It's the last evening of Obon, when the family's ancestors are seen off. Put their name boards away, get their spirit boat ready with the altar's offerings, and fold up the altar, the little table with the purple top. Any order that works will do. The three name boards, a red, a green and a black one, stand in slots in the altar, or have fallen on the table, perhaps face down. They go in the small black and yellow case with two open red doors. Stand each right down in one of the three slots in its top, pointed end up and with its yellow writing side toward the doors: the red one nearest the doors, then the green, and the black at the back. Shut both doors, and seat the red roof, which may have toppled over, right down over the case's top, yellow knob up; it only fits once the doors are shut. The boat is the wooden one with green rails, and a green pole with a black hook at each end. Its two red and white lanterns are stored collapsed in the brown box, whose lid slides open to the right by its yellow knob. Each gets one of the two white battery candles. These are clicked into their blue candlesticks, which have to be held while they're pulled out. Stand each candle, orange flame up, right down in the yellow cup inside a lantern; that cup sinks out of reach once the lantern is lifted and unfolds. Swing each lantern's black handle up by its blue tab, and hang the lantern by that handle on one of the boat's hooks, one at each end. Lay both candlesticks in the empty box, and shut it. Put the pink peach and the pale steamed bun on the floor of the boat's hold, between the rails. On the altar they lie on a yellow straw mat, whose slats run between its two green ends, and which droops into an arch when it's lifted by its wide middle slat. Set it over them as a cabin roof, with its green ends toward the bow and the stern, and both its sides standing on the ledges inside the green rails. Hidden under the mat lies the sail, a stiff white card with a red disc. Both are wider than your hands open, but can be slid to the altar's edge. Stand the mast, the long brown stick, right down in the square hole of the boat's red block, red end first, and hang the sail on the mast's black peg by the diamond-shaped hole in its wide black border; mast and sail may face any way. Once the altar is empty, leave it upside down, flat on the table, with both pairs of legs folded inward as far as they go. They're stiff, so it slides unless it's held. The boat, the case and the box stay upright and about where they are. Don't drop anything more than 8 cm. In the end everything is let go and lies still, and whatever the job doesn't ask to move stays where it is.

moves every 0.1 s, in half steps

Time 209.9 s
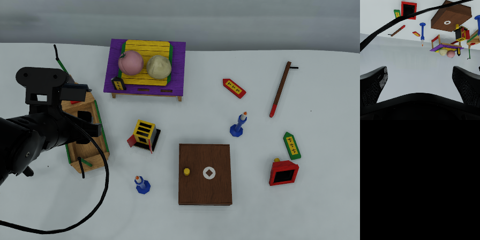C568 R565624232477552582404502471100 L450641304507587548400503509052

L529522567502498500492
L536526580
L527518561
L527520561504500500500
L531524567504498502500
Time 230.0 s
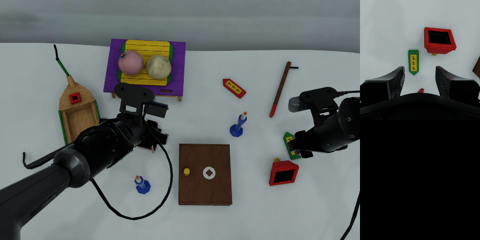C568 R570670299498600504403499478047 L479672313515587547404502528037

R512550531494502496500
R514552531496502496500
R514556533
R512550531498502496500
R509532524
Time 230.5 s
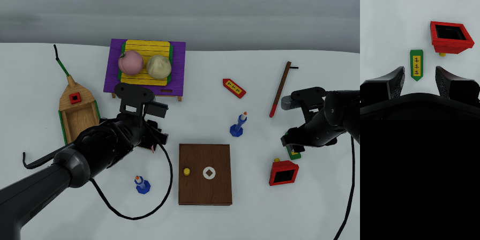C568 R571681303499600499402499478047 L479672313515587547404502528037

R509526518
R507524514
R507526514
R507524512
R507520512
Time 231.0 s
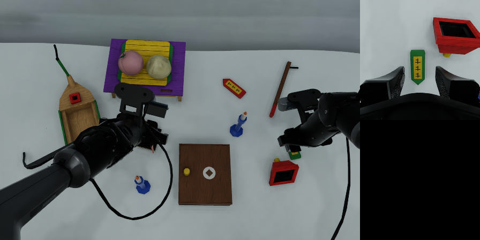C568 R571685305500600499402499478047 L479672313515587547404502528037

R508518510
R508518510
R508518510
R506514508
R506508508
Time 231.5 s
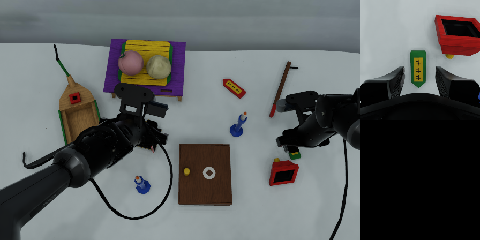C568 R572689305500600499402499478047 L479672313515587547404502528037

R506504506
R506502506
R508500506
R506500506
R506500506
R504500504
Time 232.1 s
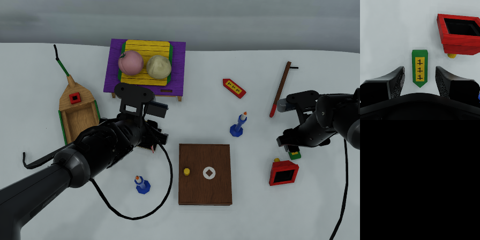C568 R572689306500600499402500479047 L479672313515587547404502528037

hold
hold
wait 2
R498514498498498500500
R496526496
R496530494
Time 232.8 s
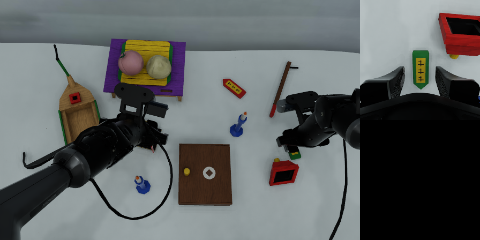C568 R572691306500600499402500479047 L479672313515587547404502528037

R496528494
R496524494
R496524492
R496524492
R496518492
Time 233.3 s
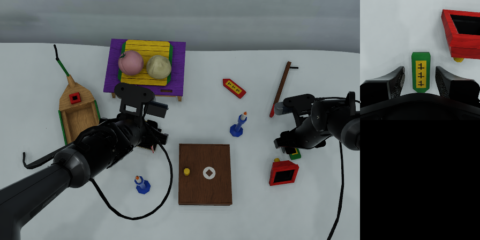C568 R572695306500600500402500479047 L479672313515587547404502528037

R496512492
R496506494
R496502498500496498460
R496500500500496498460
R496498500500498500467
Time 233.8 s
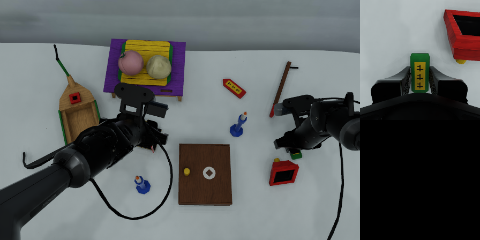C568 R573696306501600500402501478027 L479672313515587547404502528037

R496498500500500500474
R494500500500500500474
R494500498500498500474
R494500498
R494500498
R496500498
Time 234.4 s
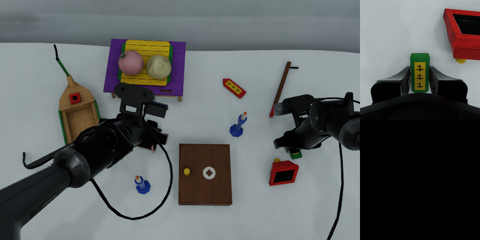C568 R573696307501600500402501478027 L479672313515587547404502528037

R496500498
hold
hold
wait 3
R500470498
R500440496
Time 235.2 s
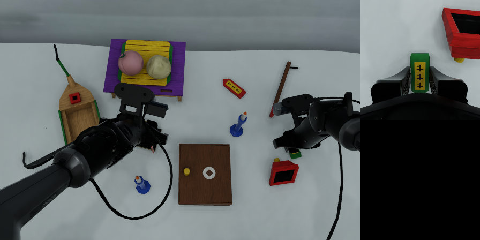C568 R572695307501600501403501478027 L479672313515587547404502528037

R500440496
R500434502506496500490
R499432510512490499490
R497432510522480497490 L518484495496492494500
R496438508530474494490 L538466492491484488500
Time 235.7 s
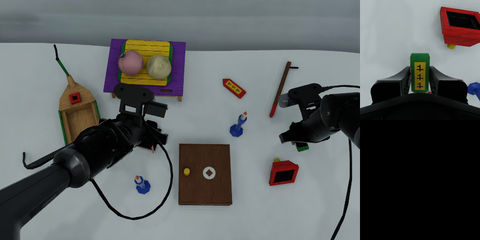C568 R572682308501600509404504472027 L479672312515588546403503525037

R494454500532472494490 L557452485489476481500
R492462498532474494490 L575440482489474477500
R492472498528480495490 L569448480489476477500
R492472494528480497490 L567450479487478477500
R492470492530480496490 L569450475487478477500
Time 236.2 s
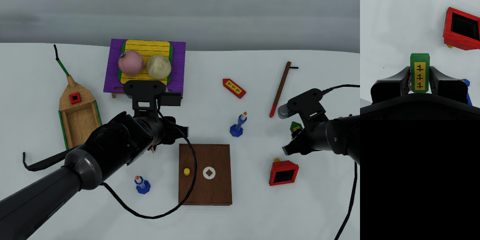C568 R571677306502597526410513459027 L489664309519589541402516510037

R492472492528480497490 L565452477487480479500
R490470491530480496490 L569448475487480477500
R489470489530480496490 L571446472485478475500
R489470489528482497490 L567450475485480477500
R487468487530482496490 L569448473485480475506
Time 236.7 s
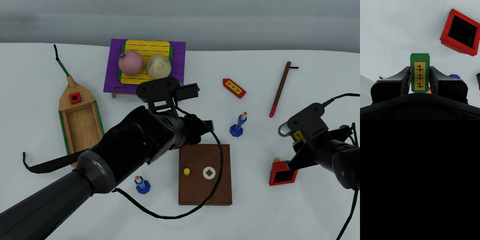C568 R569672302499590543416523450027 L502655303526590535405530493037

R485466485532480498490 L571446470483480475506
R485468487530482498490 L563452473485482477500
R483464487530482500490 L565450471483482475500
R479460485532482500490 L569450469483482475500
R479462485530484500490 L565452471483484477500
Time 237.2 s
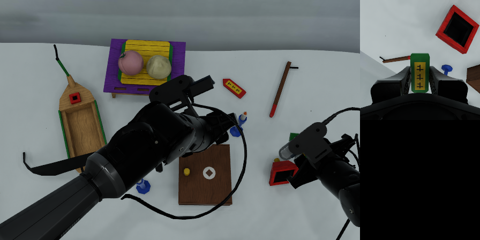C568 R566667297493580559423534445027 L514645298536589530413543477042

R475456485532484500490 L567454471483484477500
R471452485534484502490 L569456469479484475500
R473454489530486502490 L563464473481486479500
R465444490534484506490 L572460468479484475500
R457434486538482508490 L582456466477484471500
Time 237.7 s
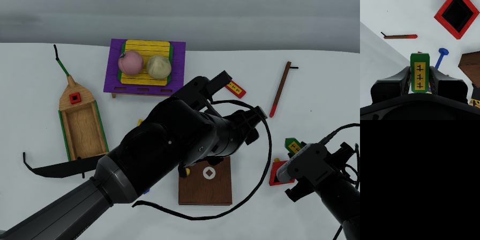C568 R560659292484565574431546444027 L528634291548584523426554460042

R451432484539482510490 L583472472479486473500
R455436486534484508490 L571492482483490479500
R465446490528486509490 L558508491489494487500
R476458493522490507490 L544512498494494490500
R480464493518494507490 L532504502498496492500
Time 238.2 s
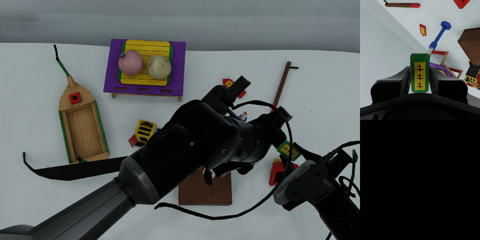C568 R553650289473550582435553446027 L538633288555581518434556450042

R482468495516494505490 L522500503500498494500
R486470495514496505490 L516496503
R490474497512498505490 L514498503
R490476497510498505490 L514498503
R492476496510498505490 L514498503
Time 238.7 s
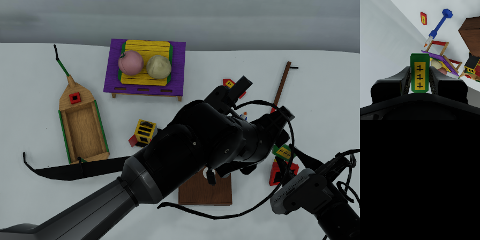C568 R550646288468543585436556447027 L539633288556580518435557449042

R492476496510498505490 L512500503
R494480498508498504490 L508500502
R496486500506500504490 L504500502
R498490502
R500490502
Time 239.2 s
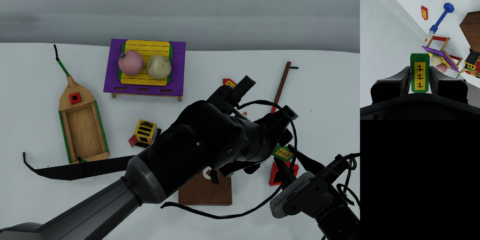C568 R548644287466540585437557448027 L541633288557580519436558449042

R502492504
R502492504
R502492504
R502494502
R502496502
